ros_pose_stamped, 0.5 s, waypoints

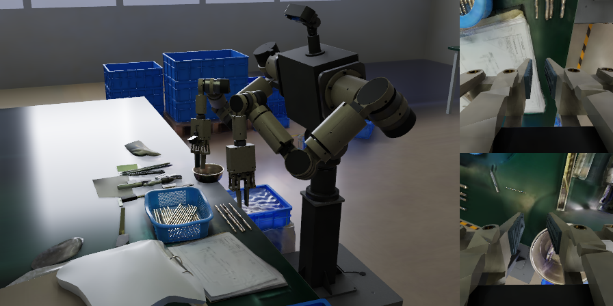R 417 -163 97, 10 22 -97, 32 -93 -17, 28. L 420 305 143, 0 14 -99, -100 0 0, 15. Camera 967 1675 845, -32 -88 -34, -94 35 0
right_pose: {position: {x: 0.4172, y: -0.1629, z: 0.0965}, orientation: {x: -0.980, y: -0.159, z: -0.069, w: 0.099}}
right_gripper: {position: 0.0285}
left_pose: {position: {x: 0.4197, y: 0.3052, z: 0.1429}, orientation: {x: -0.706, y: 0.705, z: 0.050, w: 0.048}}
left_gripper: {position: 0.0152}

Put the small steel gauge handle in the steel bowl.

right_pose: {position: {x: 0.4379, y: -0.0463, z: 0.0813}, orientation: {x: -0.944, y: -0.291, z: -0.149, w: 0.046}}
right_gripper: {position: 0.0275}
left_pose: {position: {x: 0.4196, y: 0.3053, z: 0.1429}, orientation: {x: -0.706, y: 0.705, z: 0.049, w: 0.048}}
left_gripper: {position: 0.0143}
